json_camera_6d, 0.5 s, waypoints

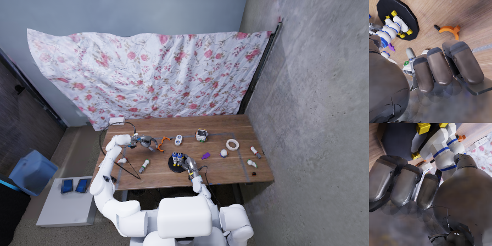R -36 303 1322, -78 -2 63, -49 64 -59, 30, tips -45 -136 236, -46 -178 241, -20 -140 138, -1 -142 133, 16 -149 128. L -234 204 1263, 44 86 27, 17 -38 91, 47, tips -90 134 214, -89 194 219, -43 152 124, -25 150 119, -8 162 111. Camera 1284, 1 -65 -76
{"right": {"position": [-0.036, 0.303, 1.322], "rotation": [0.391, 0.770, 0.504, -0.492, 0.637, -0.593], "gripper": 0.030, "thumb": [-0.045, -0.136, 0.236], "index": [-0.046, -0.178, 0.241], "middle": [-0.020, -0.140, 0.138], "ring": [-0.001, -0.142, 0.133], "little": [0.016, -0.149, 0.128]}, "left": {"position": [-0.234, 0.204, 1.263], "rotation": [-0.883, 0.352, 0.311, 0.171, -0.377, 0.910], "gripper": 0.047, "thumb": [-0.090, 0.134, 0.214], "index": [-0.089, 0.194, 0.219], "middle": [-0.043, 0.152, 0.124], "ring": [-0.025, 0.150, 0.119], "little": [-0.008, 0.162, 0.111]}}

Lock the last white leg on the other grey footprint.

{"right": {"position": [-0.035, 0.308, 1.330], "rotation": [0.386, 0.781, 0.492, -0.491, 0.625, -0.607], "gripper": 0.000, "thumb": [-0.045, -0.136, 0.236], "index": [-0.046, -0.178, 0.241], "middle": [-0.020, -0.140, 0.138], "ring": [-0.001, -0.142, 0.133], "little": [0.016, -0.149, 0.128]}, "left": {"position": [-0.234, 0.204, 1.263], "rotation": [-0.883, 0.351, 0.311, 0.171, -0.377, 0.910], "gripper": 0.049, "thumb": [-0.090, 0.134, 0.213], "index": [-0.089, 0.194, 0.219], "middle": [-0.043, 0.152, 0.124], "ring": [-0.025, 0.150, 0.119], "little": [-0.008, 0.162, 0.111]}}
